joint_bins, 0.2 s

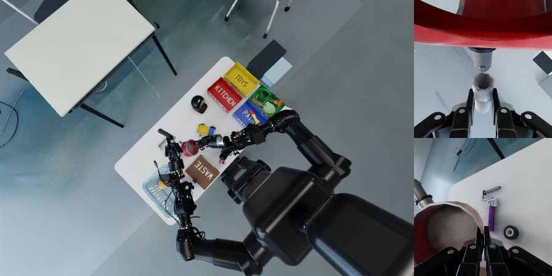R joints 67 -8 12 81 134 4 32, 469 77 213, 57 60 -56, 10 -73 -67, 5. L joints -49 36 -22 -77 59 17 -13, 566 153 326, 86 -51 4, 39 60 -70, 23. Camera 385 66 1047, 7 -7 -100, -71 -71 0

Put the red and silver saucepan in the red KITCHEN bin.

128 128 128 128 128 128 128 0 131 128 129 122 131 136 131 1
